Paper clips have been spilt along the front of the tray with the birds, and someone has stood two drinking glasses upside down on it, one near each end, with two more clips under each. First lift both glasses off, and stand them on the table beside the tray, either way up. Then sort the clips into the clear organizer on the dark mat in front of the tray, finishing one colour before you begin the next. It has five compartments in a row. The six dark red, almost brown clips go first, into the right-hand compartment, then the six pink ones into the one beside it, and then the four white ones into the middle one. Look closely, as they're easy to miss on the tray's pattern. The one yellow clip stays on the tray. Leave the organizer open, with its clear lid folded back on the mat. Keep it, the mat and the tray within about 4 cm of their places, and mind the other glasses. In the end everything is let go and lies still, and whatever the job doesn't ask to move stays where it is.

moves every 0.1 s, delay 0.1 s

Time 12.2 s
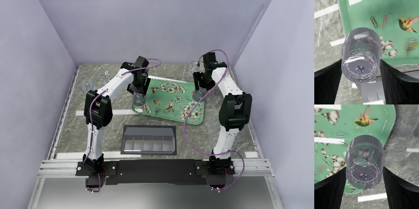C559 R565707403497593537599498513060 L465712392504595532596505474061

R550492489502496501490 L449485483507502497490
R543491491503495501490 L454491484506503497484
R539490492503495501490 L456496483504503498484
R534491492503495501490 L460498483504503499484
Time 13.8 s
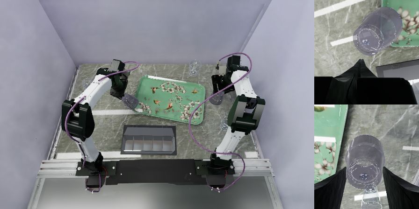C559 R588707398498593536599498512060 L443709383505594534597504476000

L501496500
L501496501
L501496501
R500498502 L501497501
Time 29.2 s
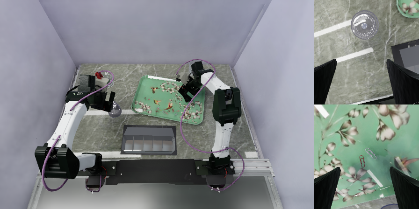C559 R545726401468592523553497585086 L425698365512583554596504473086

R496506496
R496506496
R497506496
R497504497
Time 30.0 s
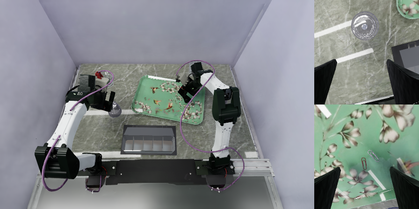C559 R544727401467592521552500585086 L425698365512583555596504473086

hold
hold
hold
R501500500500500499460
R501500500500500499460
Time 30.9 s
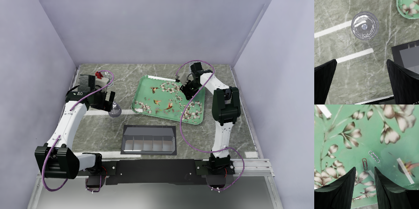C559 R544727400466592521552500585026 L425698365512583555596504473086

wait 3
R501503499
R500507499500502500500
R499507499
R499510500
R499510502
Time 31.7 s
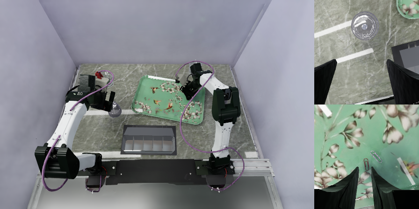C559 R544728399467592520552500586020 L425698365512583555596504473086

R500511503
R500511503
R500511503
R500508503
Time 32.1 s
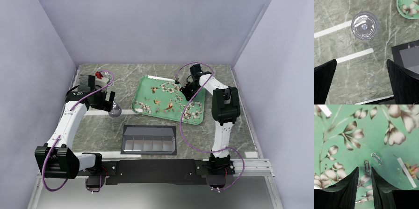C559 R544730399467592520552500586020 L425698365512583555596504473086

R500506502
R500504502
R500504502
R500503502
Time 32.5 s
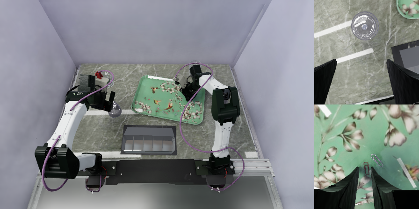C559 R544731400467592520552500586020 L425698365512583555596504473086

R500503502
R500503502
R500503501
R500503500
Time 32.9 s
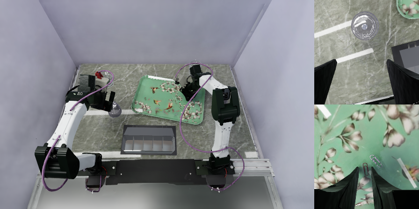C559 R544731400467592521553499585020 L425698365512583555596504473086

R501503499
R501503499
R501503499
R501503499500500499485
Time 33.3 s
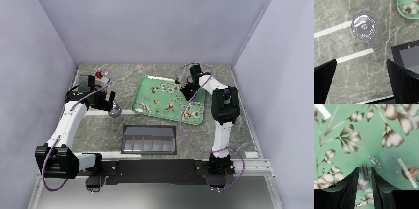C559 R543731401467592522553499585020 L425698365512583555596504473086

R501503498500500499485
R500503497499499500491
R500503494
R500503494
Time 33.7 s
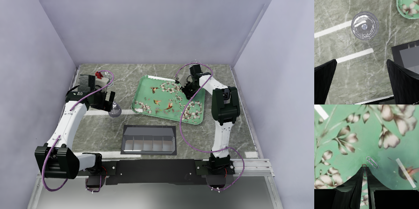C559 R544731402467591524553497584006 L425698365512583555596504473086

R500503494
R500503494497499500506
R500503494
R500503494
R500503494
R500503494
R500503494
R500503494
R500503494
R500495494
R500488494
R499474493497502500500
R499460492498504500500
R495452490499507500500
R491445489502509501500
R485446477504514501500
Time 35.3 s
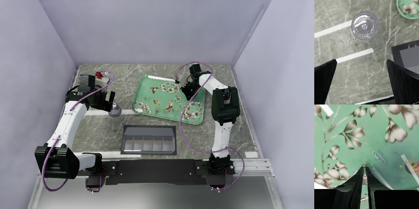C559 R543729398469593519556502583006 L425698365512583555596504473086

R480449468505517501500
R475458451504525501500
R470466443504531500500
R467470440505538501500
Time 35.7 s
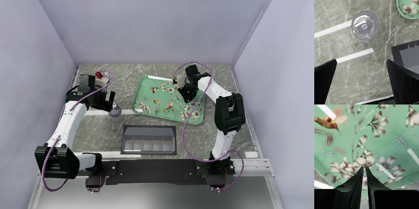C559 R537719385473594523568501574006 L425698365512583555596504473086

R466470441506543501500
R467470443507546502500
R470471444507548502500
R475475442506547501500
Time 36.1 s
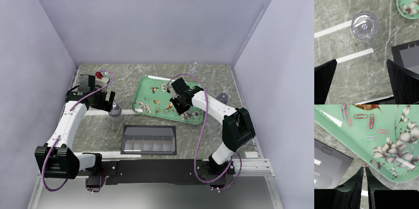C559 R524714363483594531587499550006 L425698365512583555596504473086

R481478439504545500500
R489482441504540499500
R495483444503535499500
R500486453504527499500
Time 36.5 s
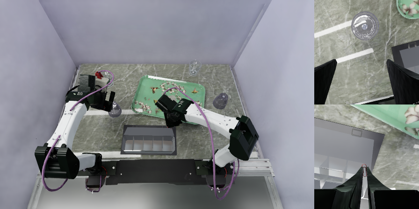C559 R513710343494593535598499520006 L425698365512583555596504473086

R502489460505521499500
R504497472505515500500
R506505480505511500500
R509518492505509499500
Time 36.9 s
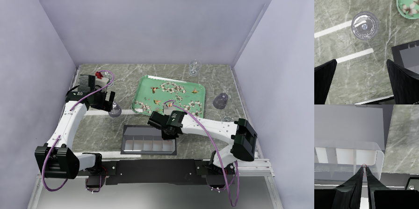C559 R511711329500594535600498505006 L425698365512583555596504473086

R506525501505506500500
R501524507506504502500
R497522509506503503500
R494515510506502503500
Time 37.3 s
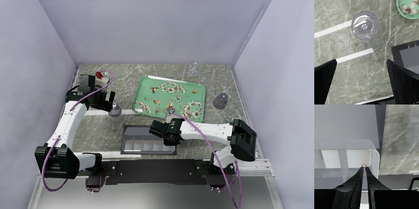C559 R515721325505594535600495501006 L425698365512583555596504473086

R494509510506502503500
R495501510505501502500
R496497510505501501500
R498495509505501500500
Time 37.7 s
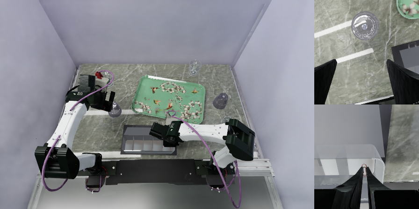C559 R513726326503593535600497499006 L425698365512583555596504473086

R500494508505501500500
R501494508505501500500
R501493508504501500500
R501494507504501500500
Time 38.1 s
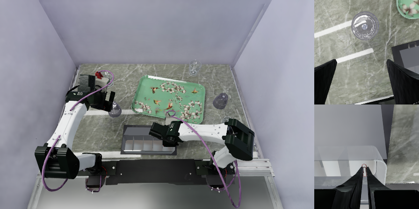C559 R513726326503593537600497499006 L425698365512583555596504473086

R500494505
R500494504
R499495502
R499495501
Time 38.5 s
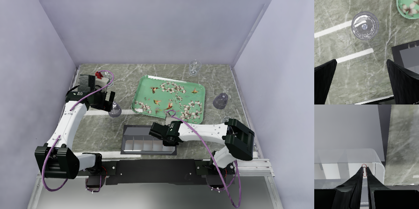C559 R514726328504592539600496499006 L425698365512583555596504473086

R499496500
R499496500
R499497500
R499498500
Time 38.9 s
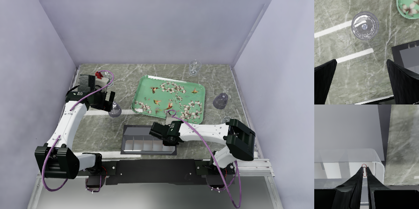C559 R513725328503592540600497498006 L425698365512583555596504473086

hold
hold
hold
hold
R500500500499500500514
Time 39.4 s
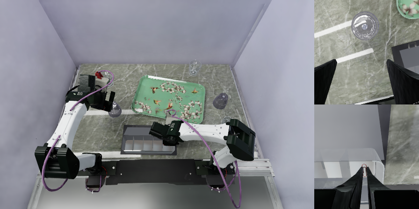C559 R513724328503592540600497498006 L425698365512583555596504473086

R499500500499500500512
R499495500499500500510
R499491499
R500479499
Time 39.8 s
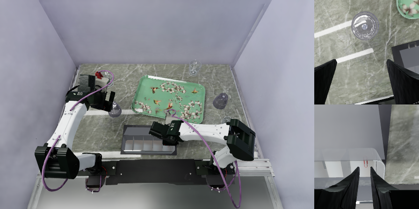C559 R513723328503592540600498498018 L425698365512583555596504473086

R501469499
R503466503499501499500
R506469507499502499500
R510482517498506497500
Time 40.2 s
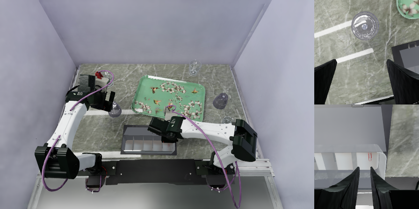C559 R511714329501591541600500498018 L425698365512583555596504473086

R513492525498510496500
R512502537498516496500
R510512546497521496500
R510521554497528496500
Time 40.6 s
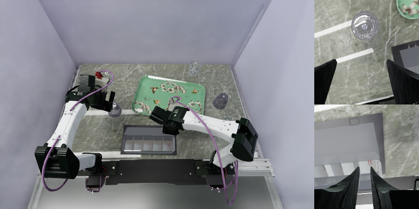C559 R513708339506591540599501484018 L425698365512583555596504473086

R510523558497533497500
R508522558498535499500
R508520556499535499500
R508519551500533499500
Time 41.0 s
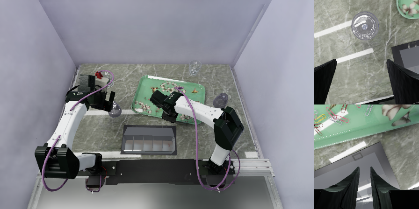C559 R516714359519592534588499453018 L425698365512583555596504473086

R509518546499530498500
R509519540499526497500
R509519537498522497500
R510523529498517497500
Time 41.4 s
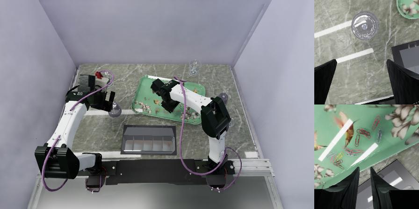C559 R517717375527592528570501429018 L425698365512583555596504473086

R510525523498513497500
R509527512497508496500
R506527506498504496500
R504524501498502497500
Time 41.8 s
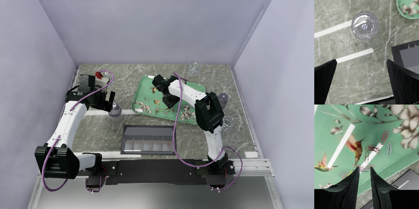C559 R520723383531592523560500420018 L425698365512583555596504473086

R503521501
R504518500
R505518498498500497500
R506518496497500496500
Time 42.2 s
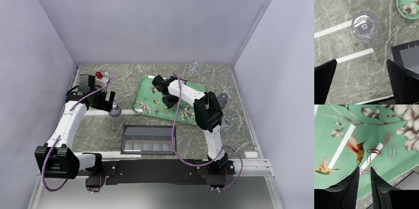C559 R519724384530592523560501420018 L425698365512583555596504473086

R506518495497500496500
R506518495497500496500
R506518496497500496500
R506515496497500497500
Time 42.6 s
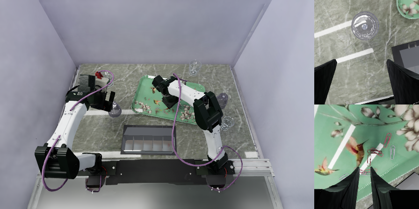C559 R519725384531592523560500420018 L425698365512583555596504473086

R504509498
R501502500
R500498501
R500498501
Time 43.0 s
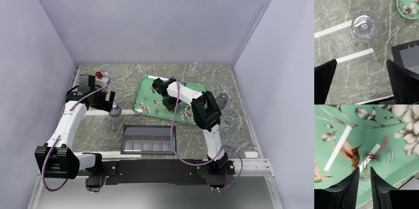C559 R520729383533592521560497420018 L425698365512583555596504473086

R500498501
R500498501
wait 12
R499499498501501500500
R498499497501502500500
R499502497
R500504498
R501507498
R501510498
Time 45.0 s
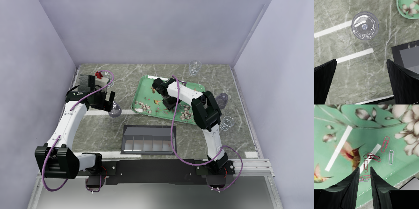C559 R520729383533592521559498419018 L425698365512583555596504473086

R501510498
R501511498
R500510498
R501510497
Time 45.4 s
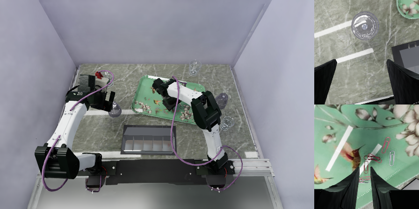C559 R520730383533592522559498419018 L425698365512583555596504473086

R501509497
R501509497
R501508497
R502508497
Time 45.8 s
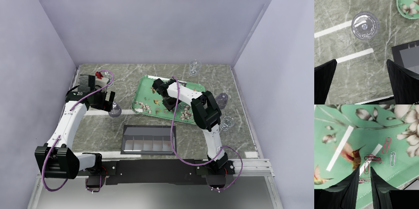C559 R520730383533592522559499419018 L425698365512583555596504473086

R501507497
R501505498
R500503499
R500503499
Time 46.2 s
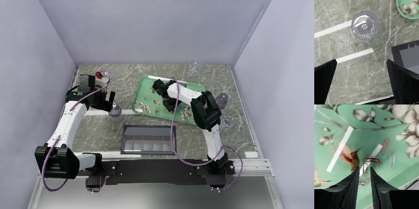C559 R521731383533592522557499418018 L425698365512583555596504473086

R500503498
R500503498
R500503499
R500503499
R500503499
R500503498
R500503499
R500503498
R500503498
R500503498
R500503498499500500488
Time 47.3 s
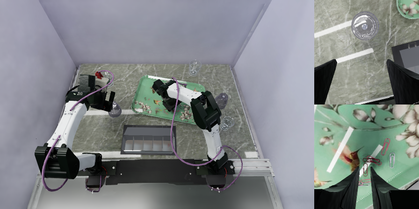C559 R521731383534592522558499418018 L425698365512583555596504473086

R500502498499500500488
R500502499499500500492
R498502501
R498502501
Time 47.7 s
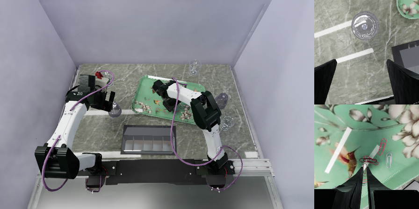C559 R521731382535591521558497418005 L425698365512583555596504473086

R498502502
R498502501500500501506
R498502501
R498502501
R498502501
R498502502
R498502501
R498502502
R498502502
R498496502
R498489501
R497475501500497501500
R496461501500494501500
R495453496500490502500
R494449490501486502500
R495451476501482502500
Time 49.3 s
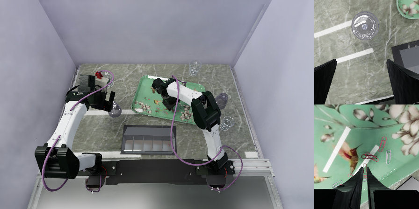C559 R521728382535591521561495421005 L425698365512583555596504473086

R494449468502478503500
R493452452502471504500
R491458444502464504500
R488463437502459504500
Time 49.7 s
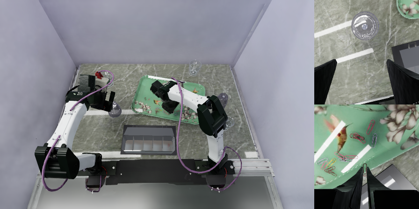C559 R519720370531591526576493435005 L425698365512583555596504473086

R484465436503456506500
R482467439502458507500
R483469441502461507500
R484472446501469507500
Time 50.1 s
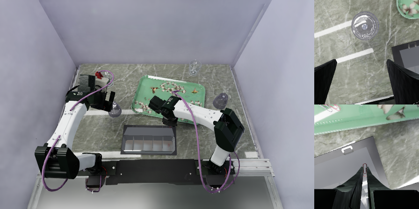C559 R517714348519591536595491472005 L425698365512583555596504473086

R486476448500474507500
R490482453500484506500
R494487457499491505500
R497496466499497505500
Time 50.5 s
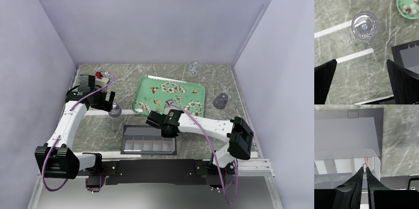C559 R512711332507591540600493498005 L425698365512583555596504473086

R499504475499501505500
R501515486499503505500
R498521494500503506500
R492520499501502508500
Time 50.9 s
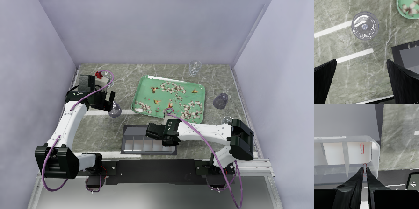C559 R514717324510592539599490500005 L425698365512583555596504473086

R488518501501501509500
R485511502501501509500
R485506502501500509500
R486499502501500508500
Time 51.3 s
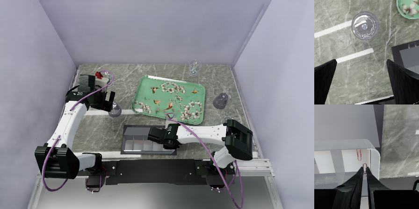C559 R515725323509592539600490499005 L425698365512583555596504473086

R487494501501500507500
R489492501500500506500
R491491500500500506500
R491491500500500505500
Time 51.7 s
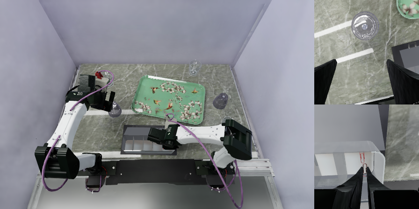C559 R514727324507592539600493499005 L425698365512583555596504473086

R491491500500500505500
R492491500500500505500
R492491500500500505500
R493491500500500505500
R493492500500500504500
R494494500500500503500
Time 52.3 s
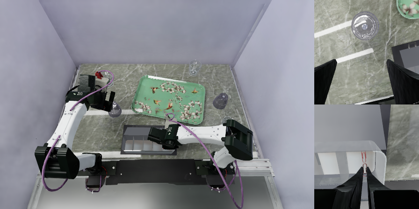C559 R513725324505592540600495498005 L425698365512583555596504473086

R496498500
hold
hold
hold
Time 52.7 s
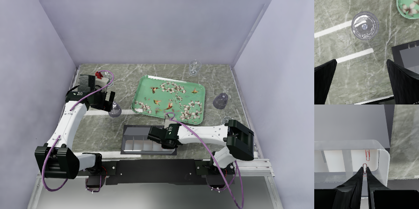C559 R512724324503592540600497498005 L425698365512583555596504473086

R501500500500500500514
R501500500500500500513
R501495500500500500510
R501489500
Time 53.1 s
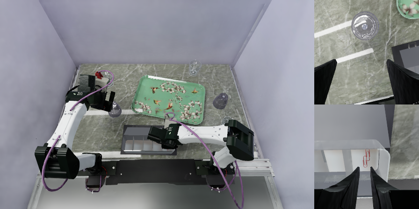C559 R512724324503592539600497498018 L425698365512583555596504473086

R501475501
R501463501
R501461507
R503466512500499496500
